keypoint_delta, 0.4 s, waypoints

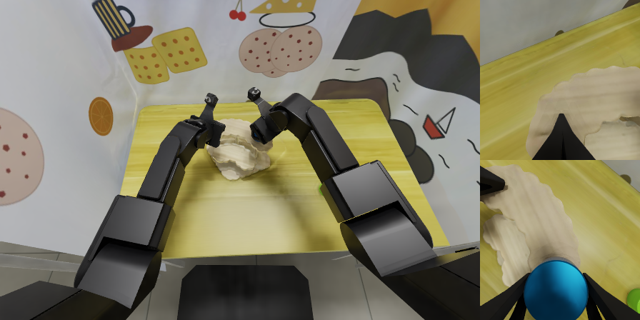R 63 520 407, -33 88 34, 72 0 70, 55. L -74 539 436, 32 65 68, 90 0 -43, 0. Base. Camera 668, 0 86 50, 100 0 0

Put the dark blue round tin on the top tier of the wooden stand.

R500509501506499505495499495 L497521490496509491496510491 B500500500
